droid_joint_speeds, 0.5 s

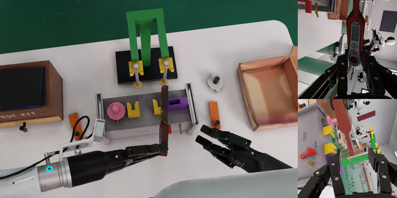R joints 36 -55 -3 38 -45 -85 -108, 412 -127 239, 58 81 -7, 29 -12 95, 49. L joints -62 46 50 -63 42 63 -78, 382 -16 237, 20 -94 -29, 13 -27 95, 24. Camera 253 27 980, 34 -3 -94, -8 -100 0

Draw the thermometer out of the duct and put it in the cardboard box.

[0.00, 0.02, -0.10, 0.01, 0.10, 0.03, -0.03, 0.51, -0.05, 0.31, 0.04, 0.30, -0.08, 0.06, -0.13, 1.00]
